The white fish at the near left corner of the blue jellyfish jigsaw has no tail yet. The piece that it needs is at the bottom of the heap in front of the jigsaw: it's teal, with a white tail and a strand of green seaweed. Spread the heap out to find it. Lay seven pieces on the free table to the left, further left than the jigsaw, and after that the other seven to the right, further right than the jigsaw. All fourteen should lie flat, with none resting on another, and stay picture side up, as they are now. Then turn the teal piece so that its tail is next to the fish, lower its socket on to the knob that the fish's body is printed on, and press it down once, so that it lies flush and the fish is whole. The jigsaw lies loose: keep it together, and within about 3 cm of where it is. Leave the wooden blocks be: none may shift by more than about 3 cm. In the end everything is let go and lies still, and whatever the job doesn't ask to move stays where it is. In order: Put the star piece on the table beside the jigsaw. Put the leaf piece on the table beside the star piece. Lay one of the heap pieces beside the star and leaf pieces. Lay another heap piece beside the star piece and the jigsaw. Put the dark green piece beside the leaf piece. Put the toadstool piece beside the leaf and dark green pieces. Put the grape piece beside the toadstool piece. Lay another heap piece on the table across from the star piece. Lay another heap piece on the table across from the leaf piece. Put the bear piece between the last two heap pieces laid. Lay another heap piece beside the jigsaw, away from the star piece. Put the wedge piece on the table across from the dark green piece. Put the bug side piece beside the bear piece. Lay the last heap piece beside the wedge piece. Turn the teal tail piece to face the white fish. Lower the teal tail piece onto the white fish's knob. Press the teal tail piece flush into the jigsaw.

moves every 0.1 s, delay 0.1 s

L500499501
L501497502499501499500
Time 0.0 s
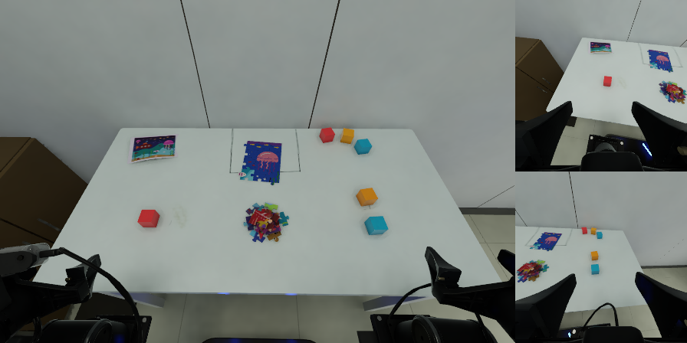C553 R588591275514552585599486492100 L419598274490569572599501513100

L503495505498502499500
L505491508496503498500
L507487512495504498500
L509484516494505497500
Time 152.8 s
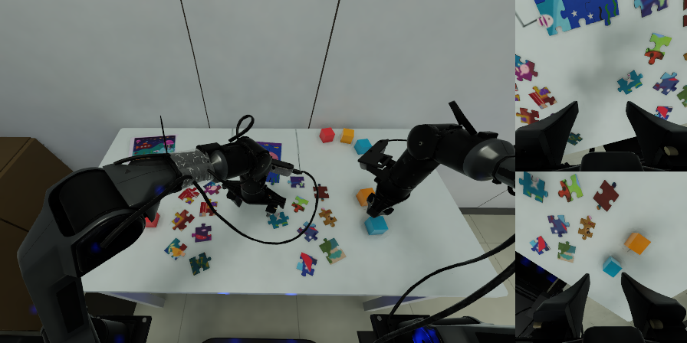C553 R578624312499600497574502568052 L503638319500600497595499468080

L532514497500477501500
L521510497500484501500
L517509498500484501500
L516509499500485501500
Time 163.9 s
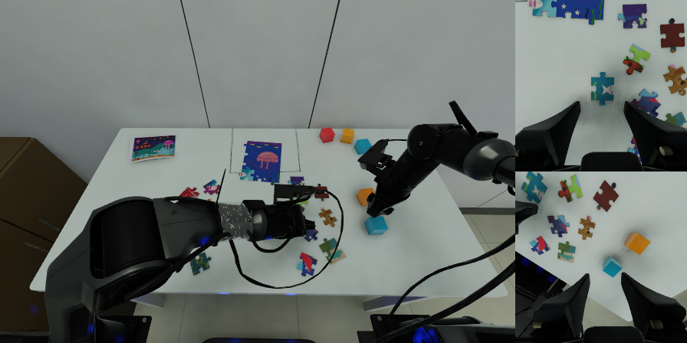C553 R578624312499600497574502568052 L517647311501595530600501492073

hold
hold
L500505500500500500460
L500508500500500500460
L501511500500500500472
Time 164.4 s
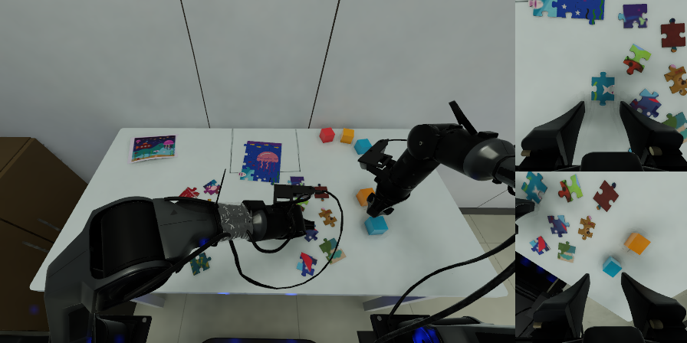C553 R578624312499600497574502568052 L517647311501595530600501492038

L501513500500500500491
L501514500
L500515499
L500514499
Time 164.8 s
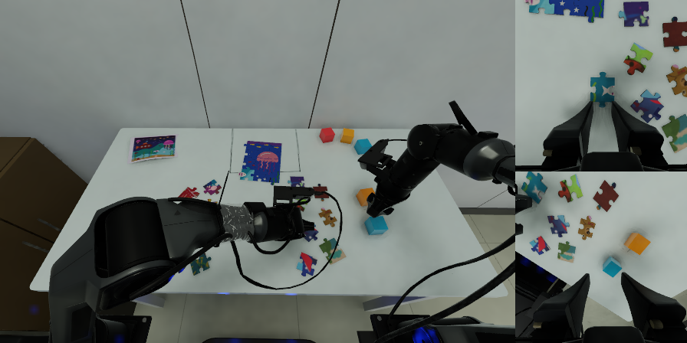C553 R578624312499600497574502568052 L518650311502595531600501493030

L500511499
L500509500
L500507500
L500506499
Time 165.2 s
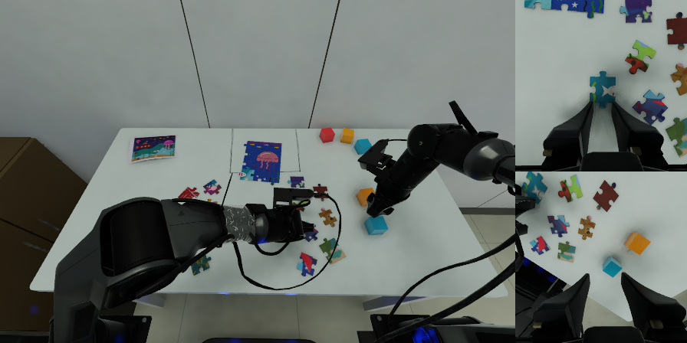C553 R578624312499600497574502568052 L518651311502595531600501492030

L500506499
L500506500
L500504500
L500502500
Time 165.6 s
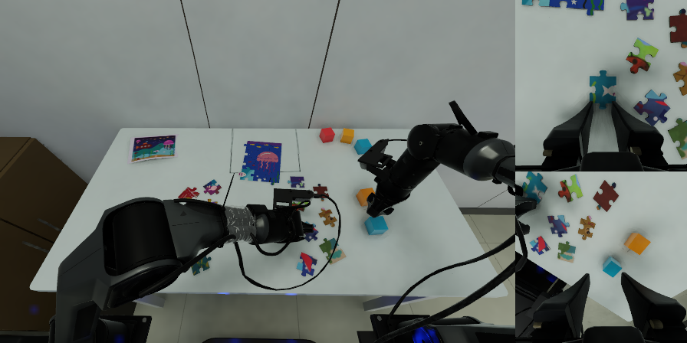C553 R578624312499600497574502568052 L517652311501595530600501492030

hold
hold
L500501500500501500478
L500501500500500500478
L499501500500500500490
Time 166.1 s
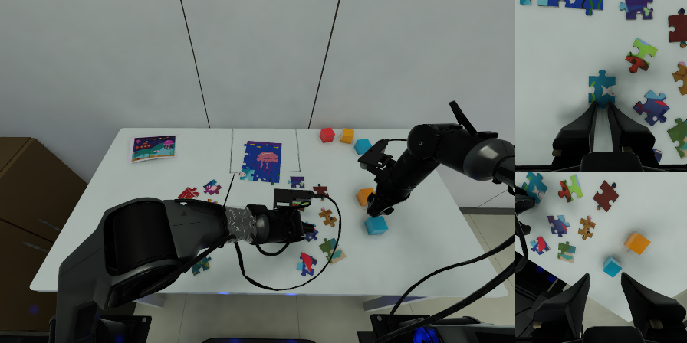C553 R578624312499600497574502568052 L518652311502595531600500492010

L498501500
L498501500
L498501500
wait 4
L498493501500500500495
L497485502500500500507
L487476514
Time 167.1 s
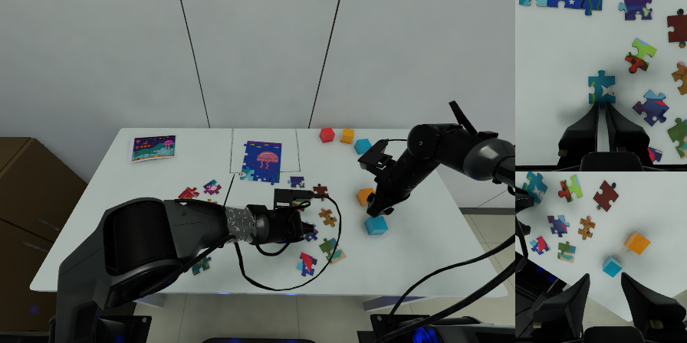C553 R578624312499600497574502568052 L518652311502595531600501491010

L479467526500501500500
L474470535
L472478537500501499500
L477485531
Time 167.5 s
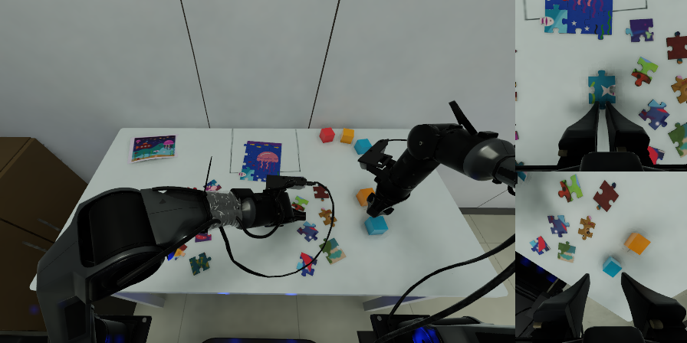C553 R578624312499600497574502568052 L510645320501595531599502490010

L478489530
L479489532501502497500
L482489530501502497500
L482490532501502497500
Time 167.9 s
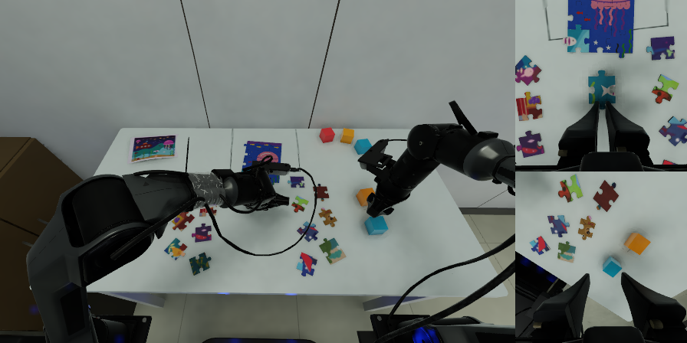C553 R578624312499600497574502568052 L501645330500596530599504489010

L480490534501501497500
L484490533502502496500
L484490535502502496500
L484491536502502496500
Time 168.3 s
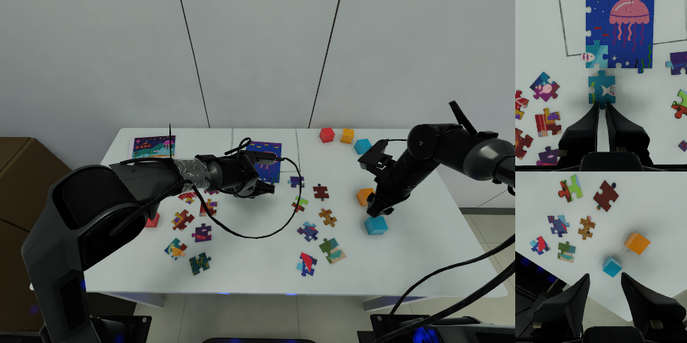C553 R578624312499600497574502568052 L492645339500596528599504488010

L485493535502501496500
L488497530502501497500
L492500525502501497500
L495501521503501497500
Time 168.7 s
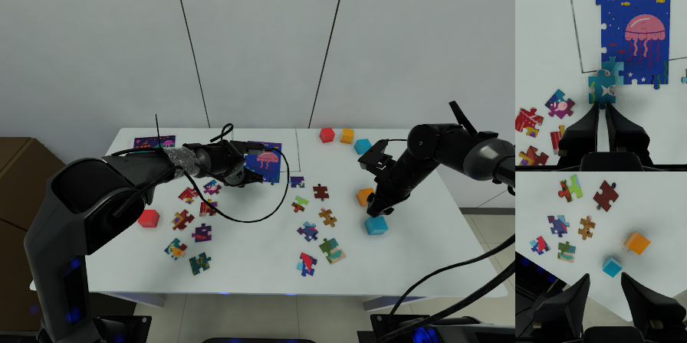C553 R578624312499600497574502568052 L485647348501596528599503486010

L498499519503501497500
L500497517503501497500
L501496515503501497500
L501495514502501496500
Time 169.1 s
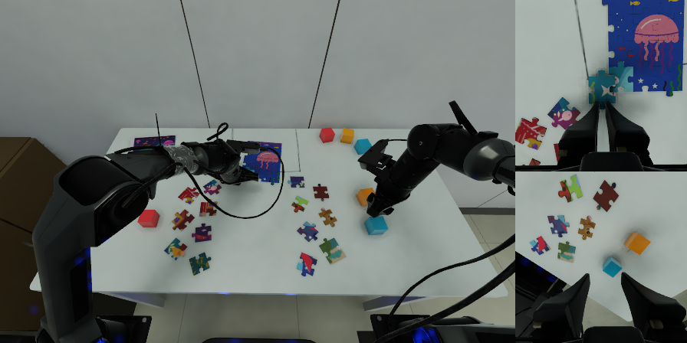C553 R578624312499600497574502568052 L483649350501596528599504485010

L501495514502500496500
L501495515503500496500
L502495514503500497500
L504493512503500497500
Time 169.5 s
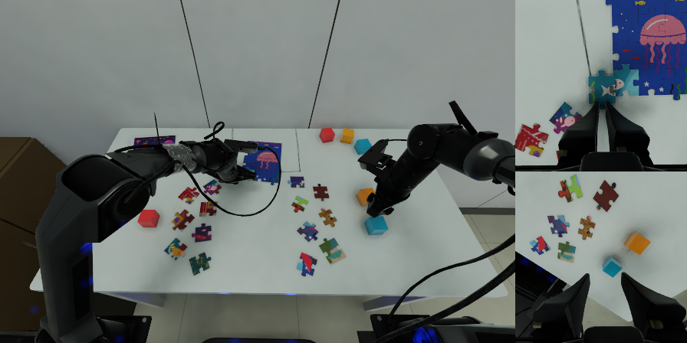C553 R578624312499600497574502568052 L482651352502596528599503484010

L505492510503500497500
L506491509503500497500
L506491509503500497500
L505491508503500497500
L505490508503500497500
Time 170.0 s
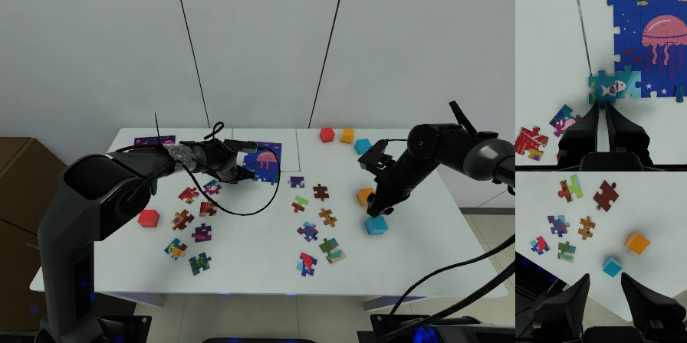C553 R578624312499600497574502568052 L482651353502596528599503484010

L505492507502500497500
L503493505
L502495503
L501498501
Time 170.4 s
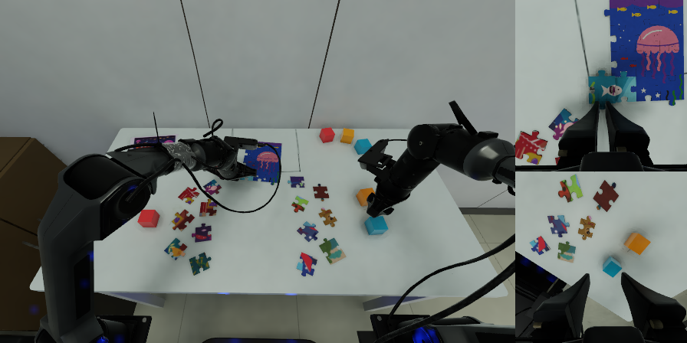C553 R578624312499600497574502568052 L483650355504595529599501484010

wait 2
L498501499
L496503499501499500500
L494505498
L493507497501499501500
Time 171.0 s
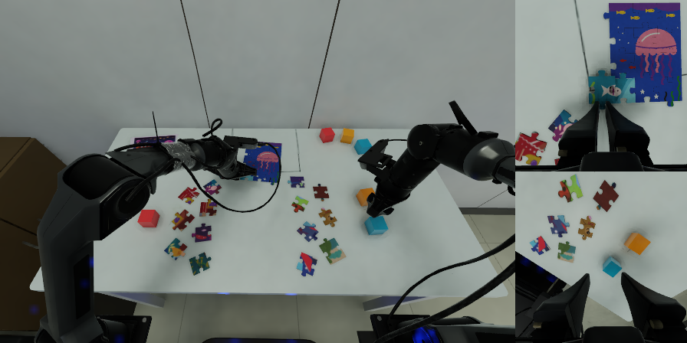C553 R578624312499600497574502568052 L483650355505595530599499484010

L494506497
L495504498
L496503498
L496503498
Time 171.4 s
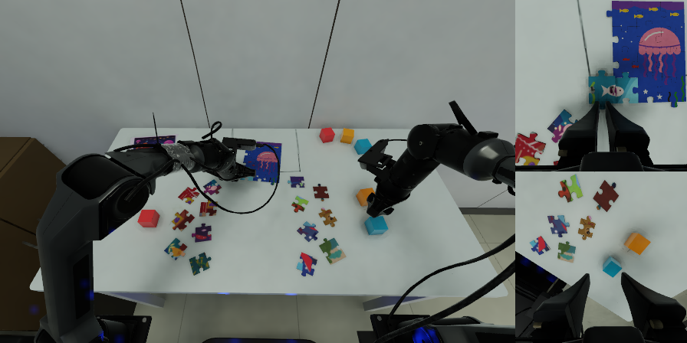C553 R578624312499600497574502568052 L482650355505595531599500485010

L496503497
L497502498
L498501499
hold
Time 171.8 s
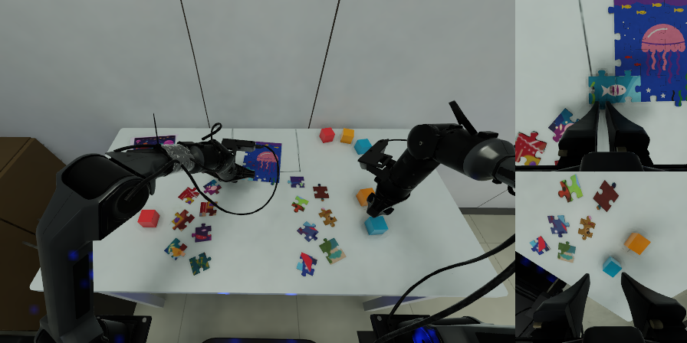C553 R578624312499600497574502568052 L481651355504595531599501485010

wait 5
L500501500
hold
L500501500
L500502499
L500502500
L500502500
L500502500
L500502500
L500503500
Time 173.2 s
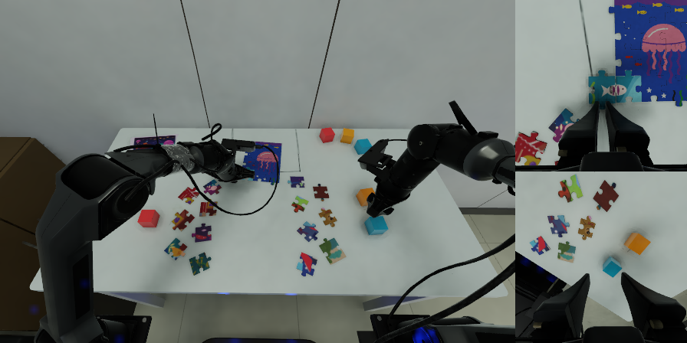C553 R578624312499600497574502568052 L481651355504595531599501485010

L500503499
L500503499
L500504499
L500504499
L500504499
L500503499
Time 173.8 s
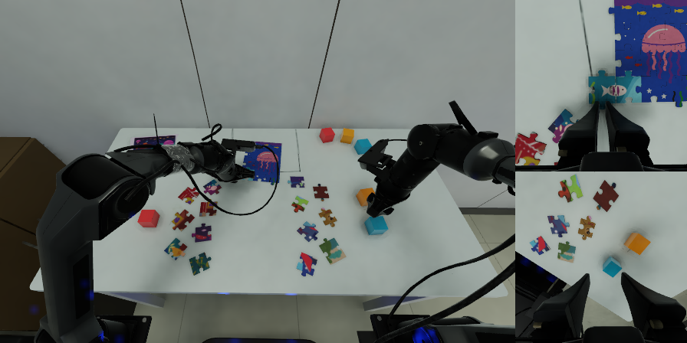C553 R578624312499600497574502568052 L481652355504595531599500485010

L500502499
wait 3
L502501500
L504502499
L503502500
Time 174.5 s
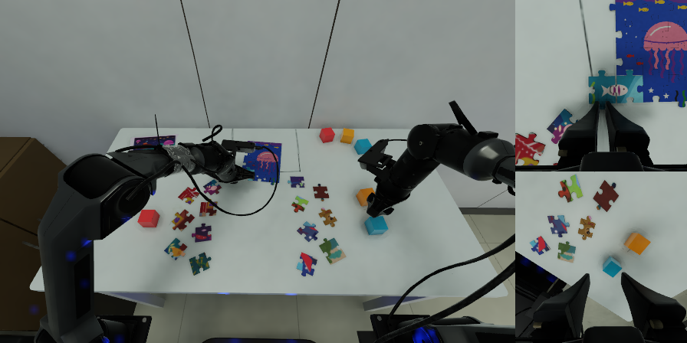C553 R578624312499600497574502568052 L481652354504595531599501486010

L502501500
L502501500
L502501500
L502501500
L502501500
L502501500
L502501500
L502501500
L502501500
L504501499
L505501499
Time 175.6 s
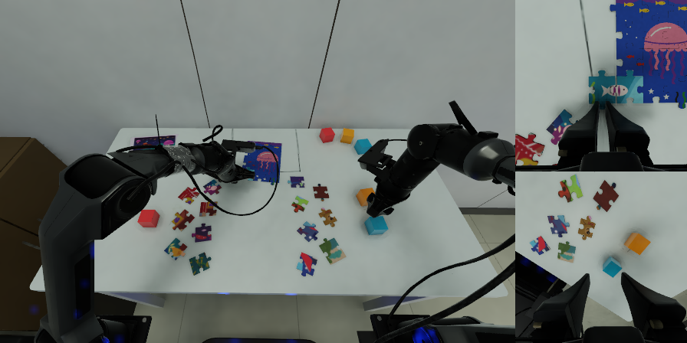C553 R578624312499600497574502568052 L481652355504595532599501486010

L505501499
L503501498
L502501497
L501501497
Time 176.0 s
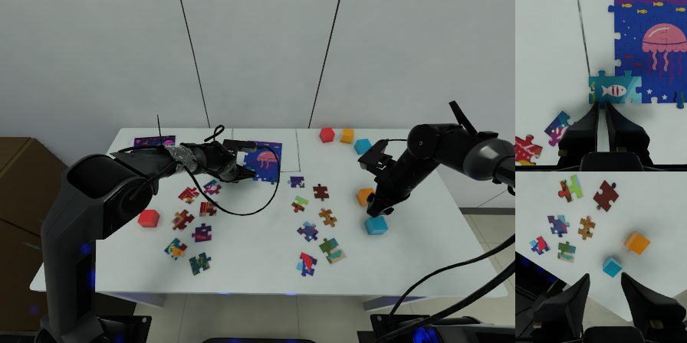C553 R578624312499600497574502568052 L482652355504595532599501486010

L501501497
L501501497
L501501497
L501501498
L501501498
L501501498
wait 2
L498501500
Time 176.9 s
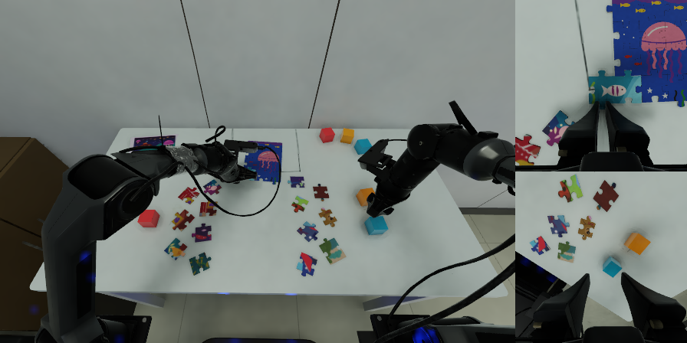C553 R578624312499600497574502568052 L483652355504595532599501485010

L498501500
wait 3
L499500500500499500521
L499500500500499500521
L499500500500499500512
hold
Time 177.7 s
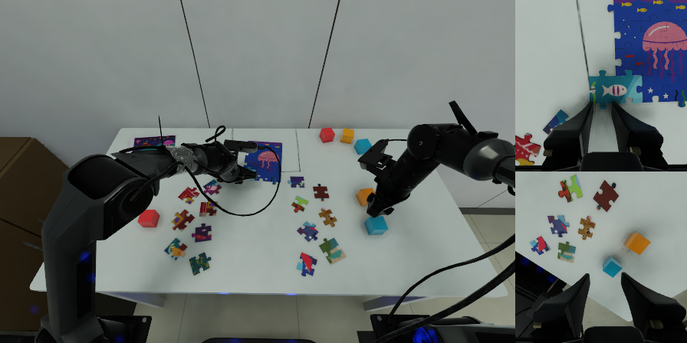C553 R578624312499600497574502568052 L483652355504595532599501486030

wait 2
L500492500
L500484500
L500485500
L500486502
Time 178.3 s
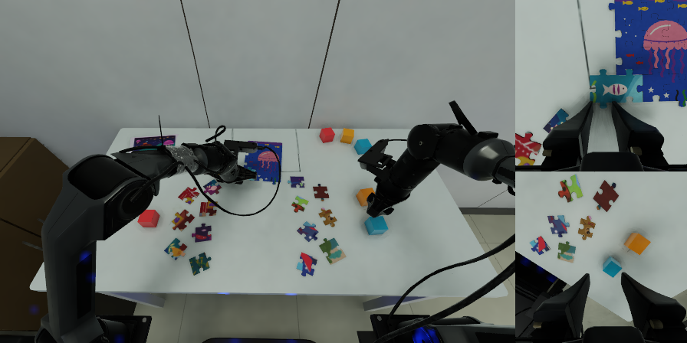C553 R578624312499600497574502568052 L482652353502595530599502487031

L502486504
L502486506503500497500
L502487506503500497500
L502487506503500498500
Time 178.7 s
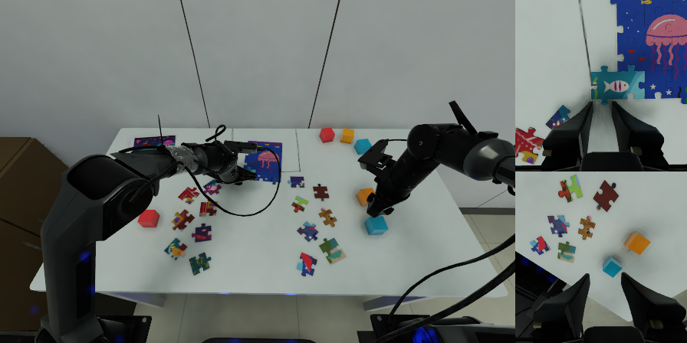C553 R578624312499600497574502568052 L482652353502596529599502486031

L502488506503500498500
L501492505
L501495504
L500497503
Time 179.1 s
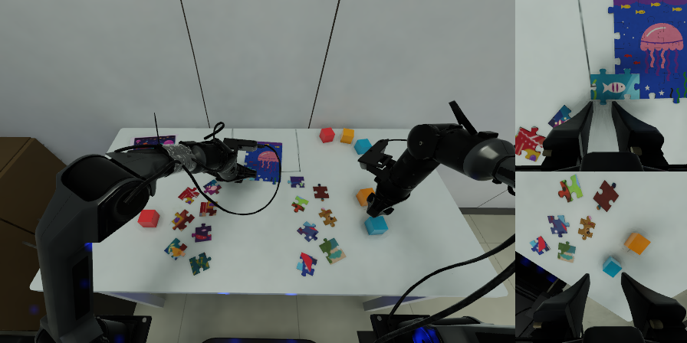C553 R578624312499600497574502568052 L482650354503595531599501486031

L500498503
L501499502
hold
hold
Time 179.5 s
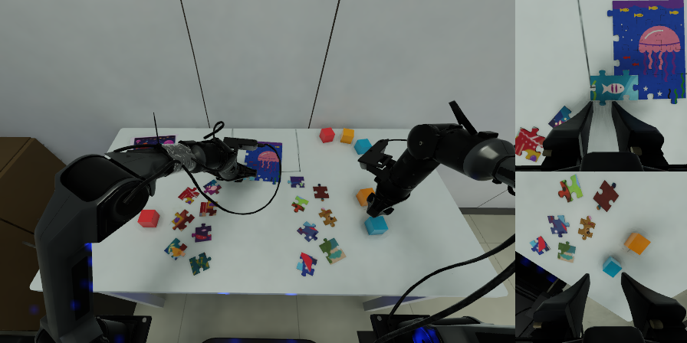C553 R578624312499600497574502568052 L483649354504595531599501486031

hold
hold
L501499508499500500469
L503497516499500500469
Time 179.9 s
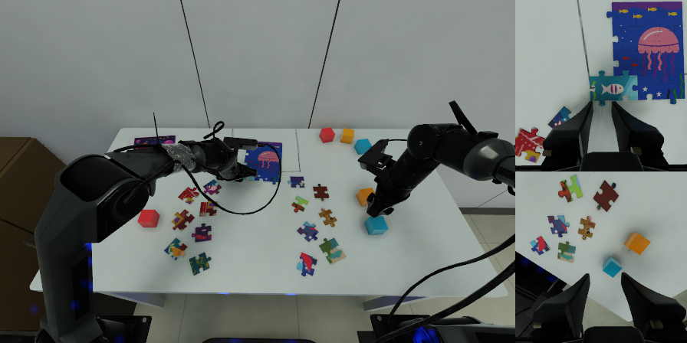C553 R578624312499600497574502568052 L484648355504595532599500486016

L504501521499500501484
L502508520
L499516510497500502500
L497520502497500502500
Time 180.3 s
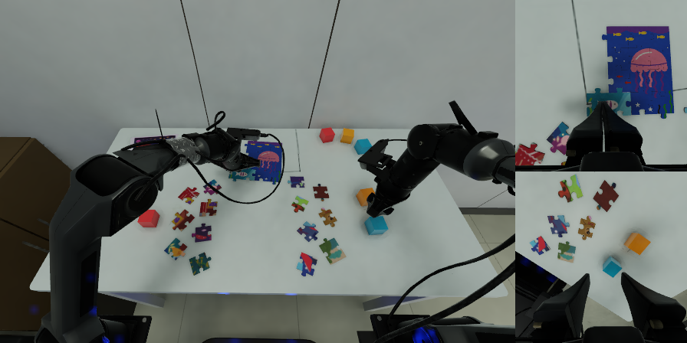C553 R578624312499600497574502568052 L486647363506594534599499486000

L496520497497500502500
L498519497
L498520497
L498522497
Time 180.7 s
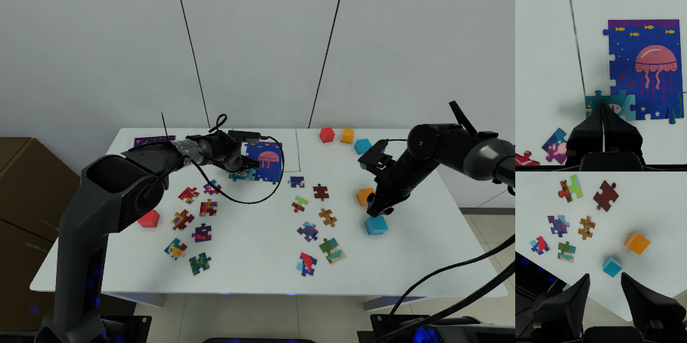C553 R578624312499600497574502568052 L486651363505594533599500485000

L497519496
L496515496
L495515495497500502500
L495515494497500502500
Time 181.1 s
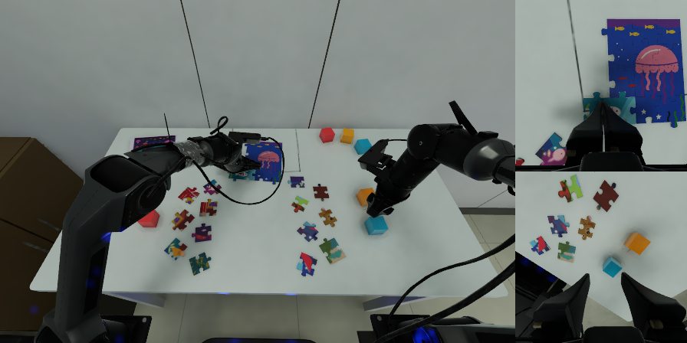C553 R578624312499600497574502568052 L486652363506594533599499486000

L495507494497500502500
L495499494497500502500
L494485489497500502500
L493473483497500502500
L495476485
L497485490
L498496493
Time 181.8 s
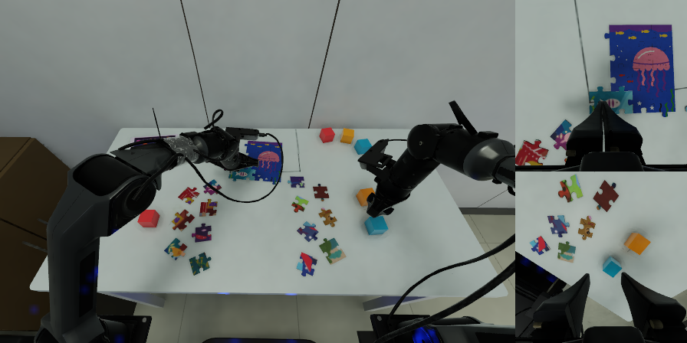C553 R578624312499600497574502568052 L485645361505594533599499486000

L498501493
L499501494
L499500494
L499500495
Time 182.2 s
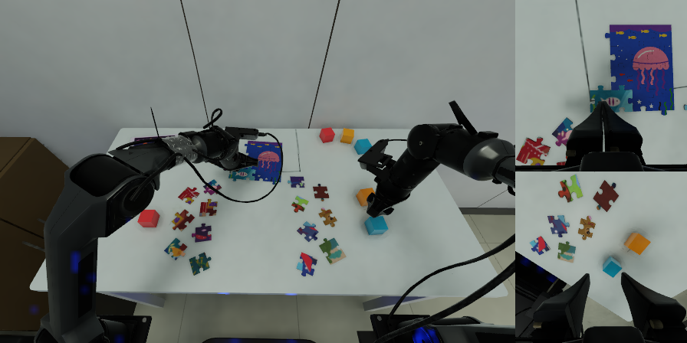C553 R578624312499600497574502568052 L484645360504595532599500486000

L500499497
hold
hold
hold
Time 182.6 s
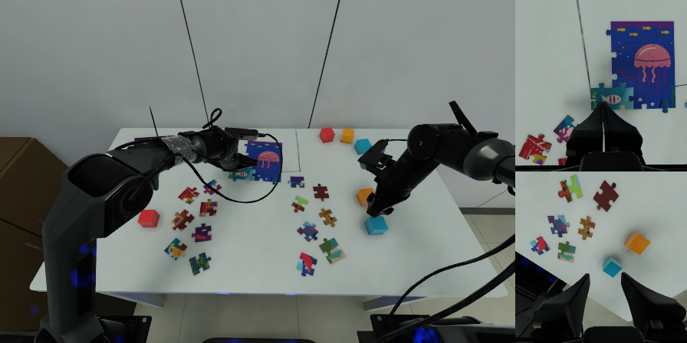C553 R578624312499600497574502568052 L484645360504595531599500486000

hold
L496480490500500500540
L491461480500500500540
L486448471500500500540
L484445467501500500540
L488465477500500500540
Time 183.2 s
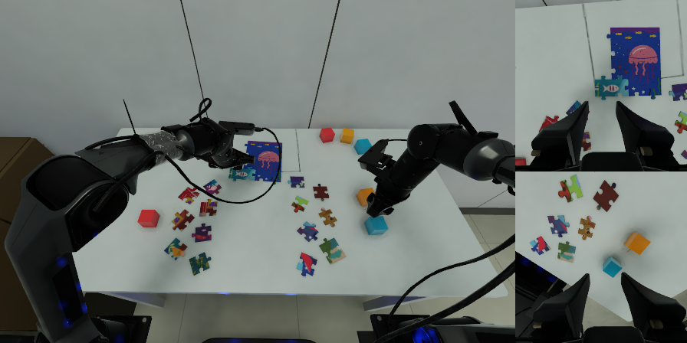C553 R578624312499600497574502568052 L480630352505595532599500486061

L493485488500500501538
L498499496499500501521
L499504498499500501507
L499503499
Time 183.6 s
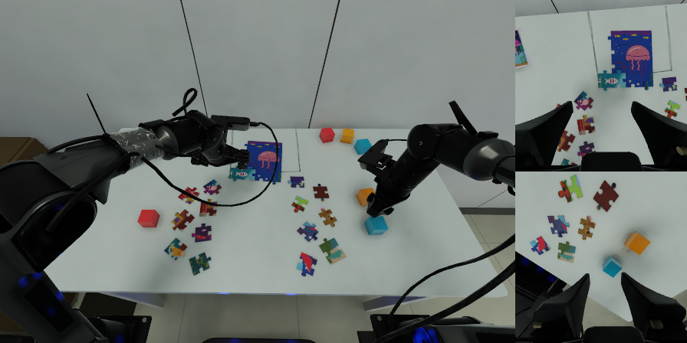C553 R578624312499600497574502568052 L479625349504595532599500486098

L499502500
hold
hold
hold
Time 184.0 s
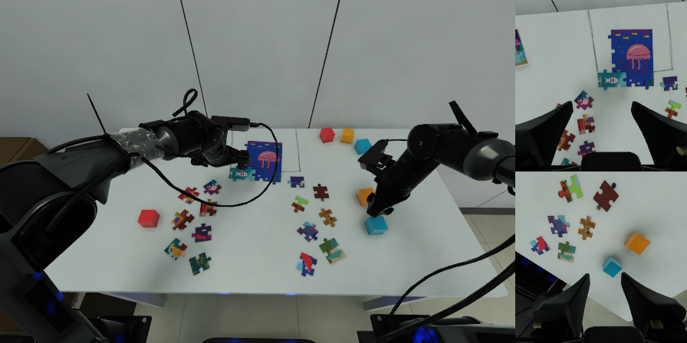C553 R578624312499600497574502568052 L479625349504595531599500486098

hold
hold
hold
hold
